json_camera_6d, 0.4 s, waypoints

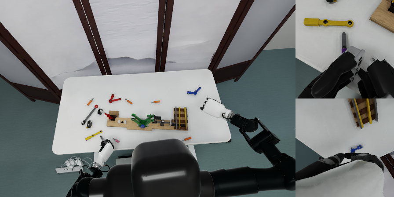R 334 60 1012, 0 13 99, -89 -46 6, 0, tips -17 148 181, -14 172 188, -25 143 149, -46 148 144, -68 151 138. L -272 293 1116, -31 -6 95, 85 -47 24, 9, tips 45 124 188, 46 176 195, 49 130 149, 69 135 140, 89 138 130. Camera 1143, 0 -47 -88
{"right": {"position": [0.334, 0.060, 1.012], "rotation": [-0.461, 0.880, -0.117, -0.887, -0.458, 0.056], "gripper": 0.000, "thumb": [-0.017, 0.148, 0.181], "index": [-0.014, 0.172, 0.188], "middle": [-0.025, 0.143, 0.149], "ring": [-0.046, 0.148, 0.144], "little": [-0.068, 0.151, 0.138]}, "left": {"position": [-0.272, 0.293, 1.116], "rotation": [-0.430, -0.881, -0.195, 0.849, -0.469, 0.245], "gripper": 0.009, "thumb": [0.045, 0.124, 0.188], "index": [0.046, 0.176, 0.195], "middle": [0.049, 0.130, 0.149], "ring": [0.069, 0.135, 0.140], "little": [0.089, 0.138, 0.130]}}

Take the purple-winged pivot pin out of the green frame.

{"right": {"position": [0.334, 0.060, 1.012], "rotation": [-0.462, 0.879, -0.118, -0.887, -0.459, 0.056], "gripper": 0.000, "thumb": [-0.017, 0.147, 0.182], "index": [-0.014, 0.171, 0.188], "middle": [-0.025, 0.143, 0.149], "ring": [-0.046, 0.148, 0.144], "little": [-0.068, 0.151, 0.138]}, "left": {"position": [-0.271, 0.296, 1.122], "rotation": [-0.431, -0.881, -0.194, 0.849, -0.469, 0.242], "gripper": 0.000, "thumb": [0.045, 0.124, 0.189], "index": [0.046, 0.176, 0.195], "middle": [0.049, 0.130, 0.149], "ring": [0.069, 0.135, 0.140], "little": [0.089, 0.138, 0.130]}}
